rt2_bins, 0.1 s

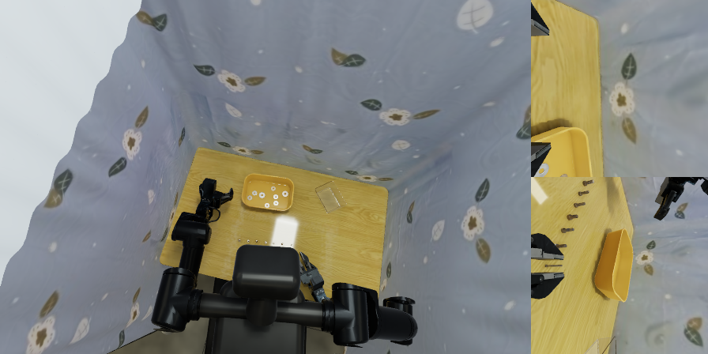R 186 -154 75, 85 45 -26, 47 -88 -1, 15. L 458 219 161, 80 -15 -58, -18 -98 1, 107. Camera 64 6 1420, 34 1 -94, 8 -100 2

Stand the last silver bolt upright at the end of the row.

1 128 128 128 128 128 128 216 128 128 128 128 128 128 0
